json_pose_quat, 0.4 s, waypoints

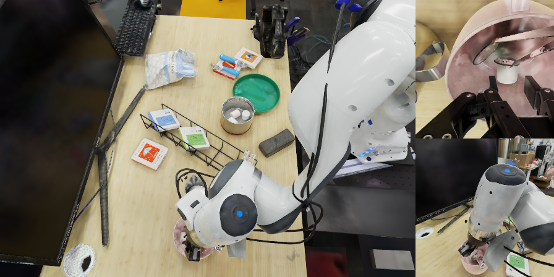R 560 367 66, 32 0 -95, -2 100 -1, 37. Camera 497 466 854, 3 -46 -89, -100 -8 0
{"arm": {"position": [0.560, 0.367, 0.066], "rotation": [0.160, -0.010, 0.987, -0.002], "gripper": 0.037}}

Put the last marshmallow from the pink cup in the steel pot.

{"arm": {"position": [0.564, 0.369, 0.041], "rotation": [0.160, -0.022, 0.987, 0.012], "gripper": 0.036}}
